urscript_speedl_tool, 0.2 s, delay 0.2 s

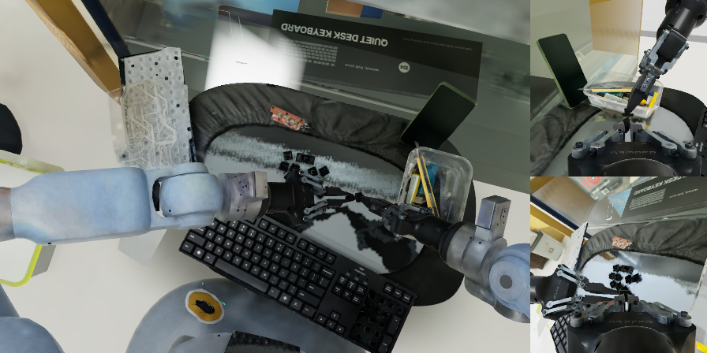R 173 998 144, -65 61 45, 74 64 19, 4. L 146 1009 148, 88 47 6, 7 -1 -100, 9. Camera 1095, 0 98 18, 100 0 0

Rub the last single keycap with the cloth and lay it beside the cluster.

speedl(in_tool([-0.001, -0.001, 0.001, 0.00, 0.00, 0.00]), a=5) # right
rq_move(255) # right
speedl(in_tool([-0.008, -0.006, 0.034, 0.00, 0.00, 0.00]), a=5) # left
rq_move(255) # left
